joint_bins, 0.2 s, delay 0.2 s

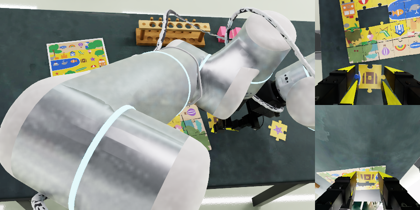R joints 45 -38 -31 122 18 61 93, 536 -136 71, -1 51 -86, -100 -1 0, 50. L joints -48 -74 34 84 6 41 -126, 535 -103 70, 0 0 -100, 100 1 0, 63. Camera 145 206 850, 48 -16 -86, -7 -99 15

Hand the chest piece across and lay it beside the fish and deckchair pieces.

128 128 128 128 128 128 128 131 127 127 129 128 128 127 126 132
